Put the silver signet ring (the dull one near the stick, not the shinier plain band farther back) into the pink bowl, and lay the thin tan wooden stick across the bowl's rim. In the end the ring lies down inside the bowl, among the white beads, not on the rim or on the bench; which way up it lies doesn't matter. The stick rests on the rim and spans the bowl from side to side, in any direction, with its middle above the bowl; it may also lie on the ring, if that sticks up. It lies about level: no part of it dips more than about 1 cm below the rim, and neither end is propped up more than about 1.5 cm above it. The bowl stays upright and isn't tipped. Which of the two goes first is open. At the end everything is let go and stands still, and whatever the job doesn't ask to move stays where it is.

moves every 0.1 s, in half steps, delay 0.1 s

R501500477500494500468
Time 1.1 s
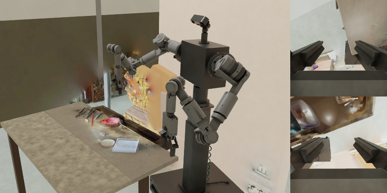C520 R454690788499600502467498595074e481654832 L533691564499600503467497594076e579659549

R501498454500488500468 L497498497
R503496423498484499477 L497496497
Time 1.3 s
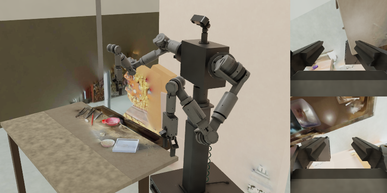C520 R455690784499600502464498593046e479654829 L533691564499600503467497594075e580659549

R506494403498482499500e468484438
R507494388497478501505e465478431
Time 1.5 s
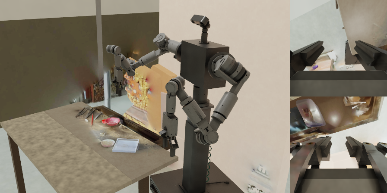C520 R456690775499600502458498591039e477653822 L533691564499600503467497594075e580659549

R506494384497476501500
R508494378498474499500
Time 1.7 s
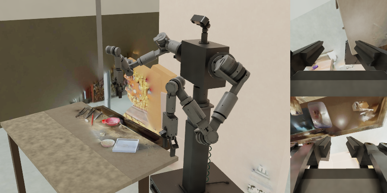C520 R457689763499600501450498587040e474651814 L533691564499600503467497594075e580659549

R508492378498474499500
R508492380498472499500
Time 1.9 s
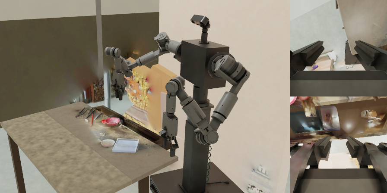C520 R457689754499600501444499583040e473650806 L533691564499600503467497595075e580659549

R508494380500470500500e486468411
R508494380500470500500e493466411
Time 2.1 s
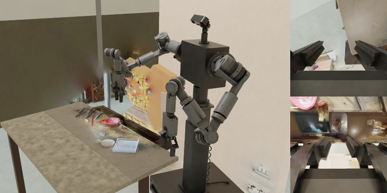C520 R458689742499600501435499576040e472648796 L533691564499600503467497595075e579659549

R509492381498470499500
R510492379498472499500
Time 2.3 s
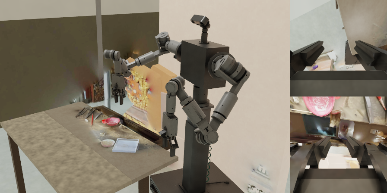C520 R459689726500600501425499566040e471644784 L533691564499600503467497595075e579659549

R510494379497472501500
R509494381497472501500
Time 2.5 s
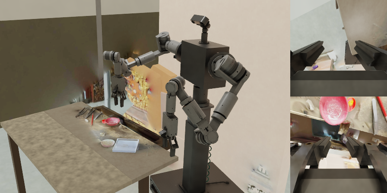C520 R460688717500600501420499560040e472641777 L533691564499600503467497595075e579659549

R509496381498472499500e557482382
R509500382500476500500e594496363
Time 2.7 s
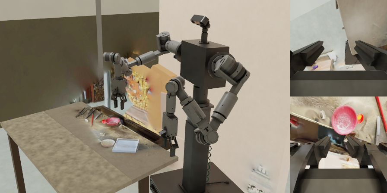C520 R460688702499600500412499548040e478638763 L533691564499600503467497595075e579659549

R516508385501478498500
R516520404499480497500
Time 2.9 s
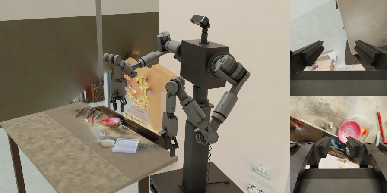C520 R461689693499600501410499543040e486638752 L533691564499600503467497595075e579659549

R517532421499482497500
R507536456500486500500
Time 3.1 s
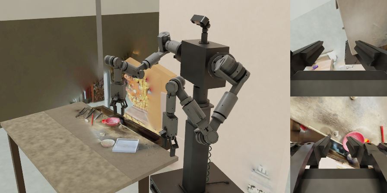C520 R462692682499600500406499534040e499635739 L533691564499600503467497595075e579659549

R508540482501488498500
R500522494500492500500
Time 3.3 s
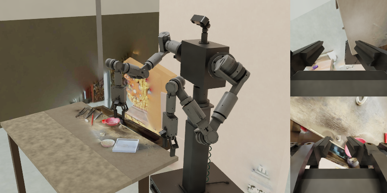C520 R463695680500600501405500531040e503634736 L533691564499600503467497595075e579659549

R499504497
hold
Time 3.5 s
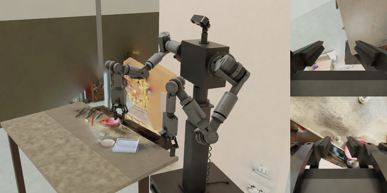C520 R463698680500600501404500529040e504635736 L533691564499600503467497595075e579659549

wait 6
R506514508500502500500
R512528519500506500500
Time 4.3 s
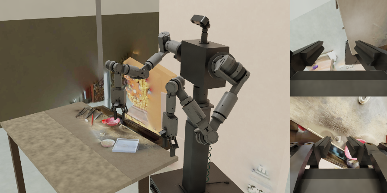C520 R463698680499600500405499530040e504637737 L533691564499600503467497595075e579659549

R511544518500508500500
R507552511500508500500
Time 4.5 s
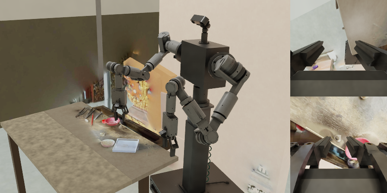C520 R464702682500600500405500533040e506640738 L533691564499600503467497595075e579659549

R504548506500506500500e495526520
R501540503500504500500e490518518
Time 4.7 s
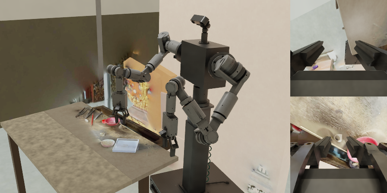C520 R465706683500600500406500534040e506642740 L533691564499600503467497595075e579659549

R499530504
R499524502
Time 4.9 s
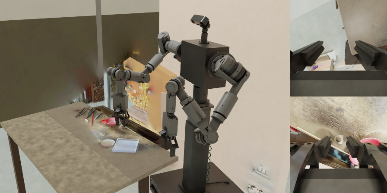C520 R465710683500600500406500535040e505644741 L533691564499600503467497595075e579659549

R500512500500502500495
R500504500500502500495
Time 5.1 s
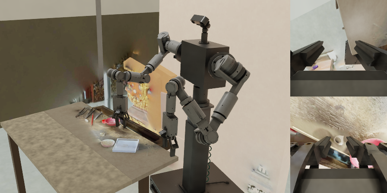C520 R465712683500600500407500536040e506645742 L533691564499600503467497595075e579659549

R500500500500500500495
R500500500500500500491
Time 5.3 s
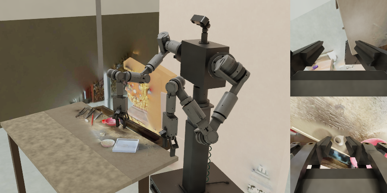C520 R465712683500600500407500536036e506645742 L533691564499600503467497595075e579659549

R500500500500500500495
R500500500500500500491
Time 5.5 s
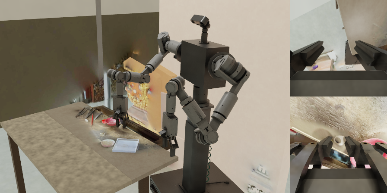C520 R465712683500600500407500536027e506645742 L533691564499600503467497595075e579659549

R500500500500500500491
R500500500500500500495
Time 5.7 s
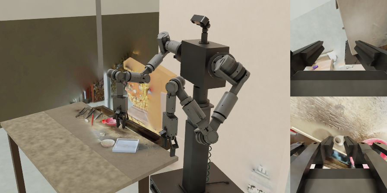C520 R465712683500600500407500536025e506645742 L533691564499600503467497595075e579659549

R500500500500500500491
R500500500500500500495
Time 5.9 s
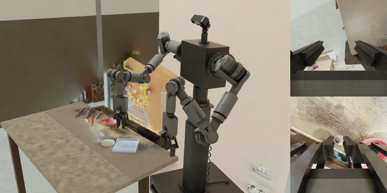C520 R465712683500600500407500536023e506645742 L533691564499600503467497595075e579659549

R500500500500500500495
R500500500500500500495
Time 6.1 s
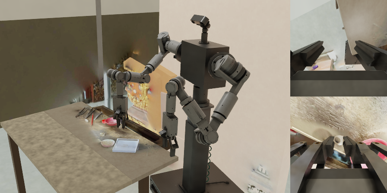C520 R465712683500600500407500536023e506645742 L533691564499600503467497595075e579659549

R500500500500500500506
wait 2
R500482500
R500462500
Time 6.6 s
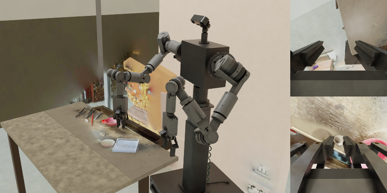C520 R465711683500600501407500536023e506644741 L533691564499600503467497595075e579659549

R491440507500492500500
R484426516500486500500
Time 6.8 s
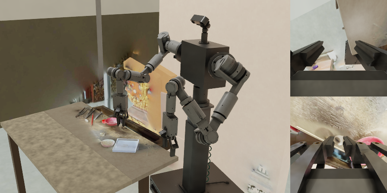C520 R465705684500600501406500533023e504643741 L533691564499600503467497595075e579659549

R461446539500482500500
R446474560500478500500e445506544
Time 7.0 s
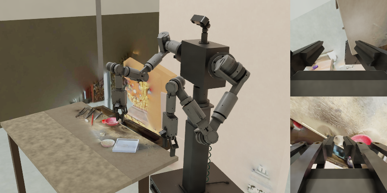C520 R461698686500600500403500526023e500642743 L533691564499600503467497595075e579659549

R445498561500478500500e446514551
R451510555500476500500
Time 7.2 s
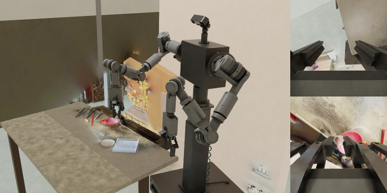C520 R455698694500600500402500518023e495642747 L533691564499600503467497595075e579659549

R467510541500480500500
R475508529500484500500
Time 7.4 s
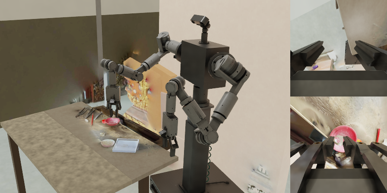C520 R452699698500600500400500510023e492644751 L533691564499600503467497595075e579659549

R486504516500492500500
R496502507
